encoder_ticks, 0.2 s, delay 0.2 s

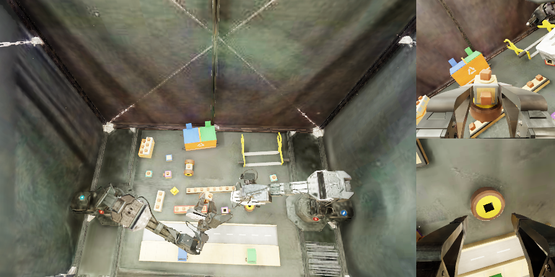R joints -3 4 30 0 66 92, 11 -183 55, -1 -20 -98, -10 -97 20, 55. L joints -26 33 4 75 95 -100, 16 16 147, 97 -20 -14, -25 -84 -48, 31. Camera -224 7 1240, 44 1 -90, 3 -100 0
2009,2091,2395,2052,2804,3099,55,1755,2427,2090,2898,3132,906,31

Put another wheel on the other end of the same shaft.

2010,2120,2424,2055,2747,3110,55,1750,2427,2095,2909,3138,910,0
